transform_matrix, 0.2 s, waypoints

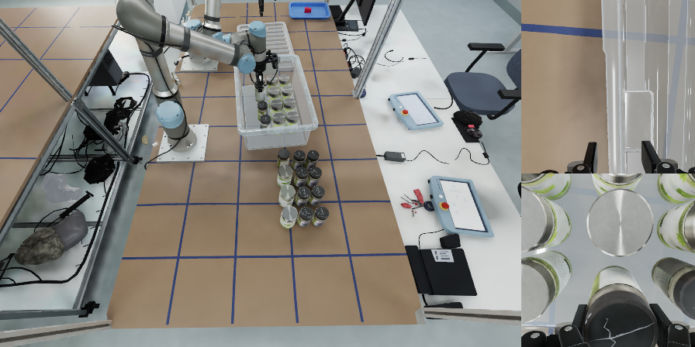R 416 -101 151, 1 0 -100, 11 -99 0, 58. L 432 801 97, 0 -1 -100, 9 -100 1, 44. Camera 427 -1133 997, -1 50 -87, 100 -1 -2
right matrix: 0.993 0.114 0.006 0.416 0.114 -0.993 -0.001 -0.101 0.006 0.002 -1.000 0.151; gripper: 0.058
left matrix: 0.996 0.094 -0.003 0.432 0.094 -0.996 -0.007 0.801 -0.003 0.007 -1.000 0.097; gripper: 0.044

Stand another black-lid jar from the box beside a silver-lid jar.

right matrix: 0.993 0.118 0.003 0.416 0.118 -0.993 -0.001 -0.102 0.003 0.002 -1.000 0.168; gripper: 0.017
left matrix: 0.996 0.094 -0.003 0.433 0.094 -0.996 -0.007 0.801 -0.003 0.007 -1.000 0.097
